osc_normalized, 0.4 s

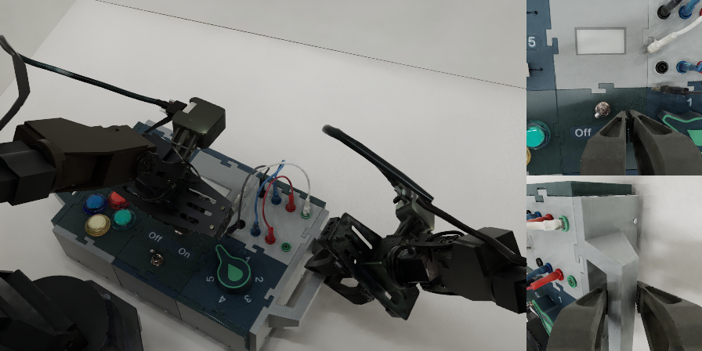R 253 92 71, -1 66 -75, 2 -75 -66, 21. L 204 260 129, 27 -4 -96, -1 -100 4, 0. Camera -84 -16 795, 49 28 -83, 50 -86 0

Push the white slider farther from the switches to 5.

[-0.001, 0.000, -0.003, 0.000, 0.000, 0.000, 1.00, 0.178, 0.277, 0.009, 0.086, -0.023, 0.013, 1.00]
